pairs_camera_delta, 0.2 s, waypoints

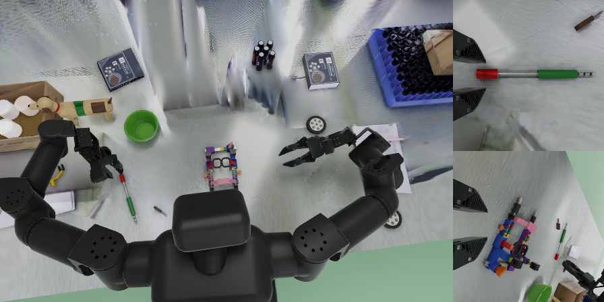R 223 26 1122, -84 36 40, -40 -92 -1, 35. L -460 93 1181, 10 52 85, -92 36 -11, 35. Camera 1224, -1 -30 -96

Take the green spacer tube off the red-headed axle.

R: position x=+0 y=+0 z=+0 grip=+1 | L: position x=+0 y=-2 z=+1 rotation rx=+0.3 ry=+0.0 rz=+0.0 grip=-1
